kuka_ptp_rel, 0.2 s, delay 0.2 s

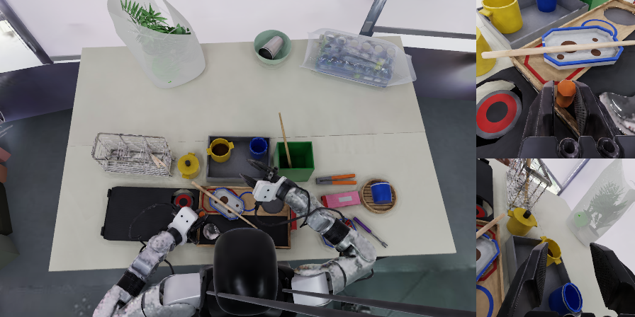R joints -32 -55 30 -29 17 10 13, 314 -18 170, 61 78 -13, 64 -39 66, 40. L joints 19 63 -3 -42 -44 21 -13, 218 112 62, 62 -61 -50, -70 -71 0, 16. Camera -26 20 1103, 37 -1 -93, -3 -100 0

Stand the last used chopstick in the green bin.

R: PTP_REL {A1 -5.30, A2 6.79, A3 0.22, A4 -3.00, A5 7.95, A6 16.96, A7 -5.63}
R: GRIP(39.8)
L: GRIP(10.7)
